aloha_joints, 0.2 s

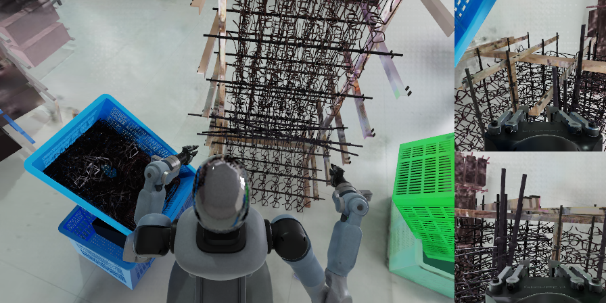R joints -91 59 89 126 146 -14 59, 383 -532 703, 86 -12 -49, -50 -1 -87, 28. L joints 52 -67 -32 -134 -132 0 -75, 483 125 704, 75 -44 -50, 48 -15 86, 27. Camera -199 -2 1676, 57 -2 -82, 0 -100 2
[0.910, -1.171, -0.552, -2.340, -2.296, 0.006, -1.311, 0.26, -1.596, 1.036, 1.556, 2.203, 2.546, -0.245, 1.032, 0.27]

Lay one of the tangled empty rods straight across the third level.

[0.822, -1.140, -0.504, -2.318, -2.339, -0.142, -1.343, 0.26, -1.561, 0.987, 1.581, 2.163, 2.623, -0.181, 1.094, 0.26]
